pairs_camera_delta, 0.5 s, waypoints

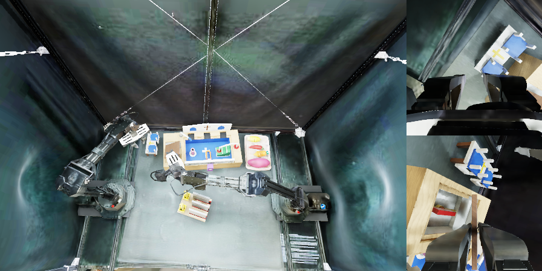R -161 99 1161, -39 -39 84, -33 -79 -52, 6. L -337 47 1186, -2 43 90, 81 -52 27, 26. Camera 1249, 3 -43 -90

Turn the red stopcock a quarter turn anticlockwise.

R: position x=-1 y=+5 z=+21 rotation rx=+0.8 ry=-9.5 rz=+15.0 grip=-6 | L: position x=+0 y=+0 z=+0 rotation rx=+0.1 ry=+0.0 rz=-0.1 grip=-1
